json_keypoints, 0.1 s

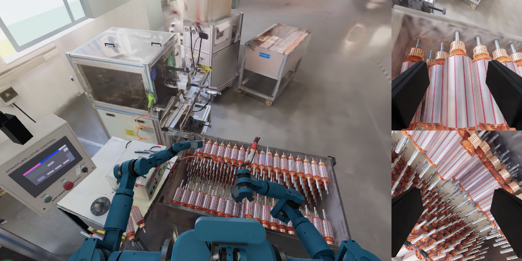R 407 -167 163, 13 -19 -97, -54 81 -23, 61. L 817 111 126, 68 -37 -64, -22 -93 30, 53. Camera -116 59 1202, 70 5 -71, 5 -100 -2
{"right": {"points": [390.9, -144.0, 280.0, 428.5, -200.0, 172.7, 384.8, -134.1, 153.8]}, "left": {"points": [735.2, 154.7, 202.4, 808.6, 76.8, 137.1, 824.8, 144.7, 115.2]}}

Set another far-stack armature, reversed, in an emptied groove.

{"right": {"points": [398.6, -146.9, 299.7, 438.1, -192.5, 188.3, 384.1, -133.0, 174.6]}, "left": {"points": [735.1, 154.7, 202.3, 808.7, 77.2, 136.8, 824.6, 144.2, 115.2]}}
